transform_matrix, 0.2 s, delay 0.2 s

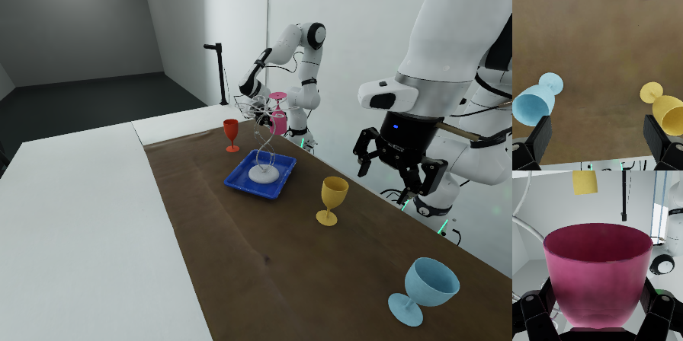R 365 -155 236, 7 100 6, -99 6 9, 79. L 552 423 336, -2 -3 -100, -9 -100 3, 88. Camera 936 569 616, -43 -69 -58, -85 53 -1
right matrix: -0.089 -0.994 0.065 0.365 0.068 0.059 0.996 -0.155 -0.994 0.093 0.062 0.236; gripper: 0.079
left matrix: 0.996 -0.088 -0.022 0.552 -0.089 -0.996 -0.027 0.423 -0.019 0.029 -0.999 0.336; gripper: 0.088

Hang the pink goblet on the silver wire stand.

right matrix: -0.054 -0.996 0.067 0.371 0.112 0.061 0.992 -0.151 -0.992 0.061 0.109 0.230; gripper: 0.039
